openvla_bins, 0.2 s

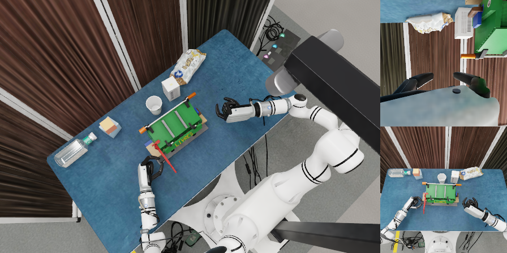R 129 -101 1080, -59 -62 51, -79 58 -21, 33, tips -9 73 130, -9 128 136, -15 88 81, -33 87 76, -52 92 73. L -121 144 1094, 77 -60 21, -63 -73 25, 13, tips -7 80 135, -5 118 142, 6 89 89, 23 90 84, 42 97 82. Camera 1201, 0 -33 -94

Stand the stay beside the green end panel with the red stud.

128 128 128 128 128 128 81 128 128 128 128 128 128 128 128 128 128 128 128 128 128 128 129 128 129 131 125 129 0 128 128 128 128 128 128 128 128 128 128 128 128 128 128 128
